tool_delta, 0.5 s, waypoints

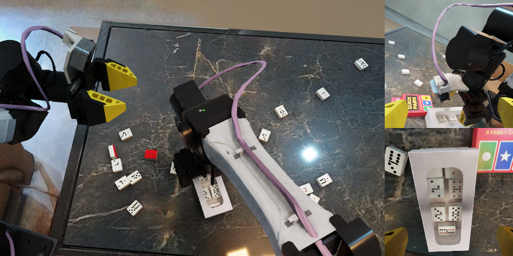R 36 643 160, 4 100 -5, 95 -3 31, 80. L -122 499 270, 99 -1 -11, -10 -47 -88, 80. Camera 729, 0 93 37, 100 0 0

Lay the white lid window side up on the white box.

R501497478502503500499 L500500500500500500501
